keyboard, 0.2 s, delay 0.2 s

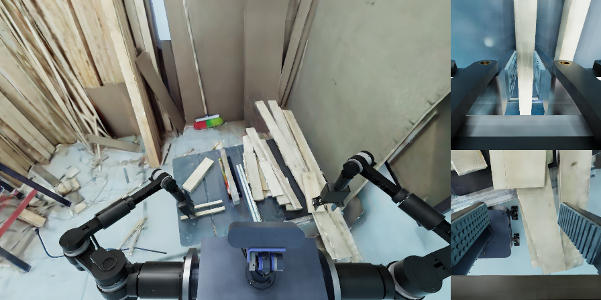R 451 1095 496, 0 100 0, 100 0 -4, 74. L -198 1209 524, 18 98 4, -23 0 97, 17. Camera 1237, -2 78 62, 100 3 0

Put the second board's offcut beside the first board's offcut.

R> d2 f31 z2 L> z19
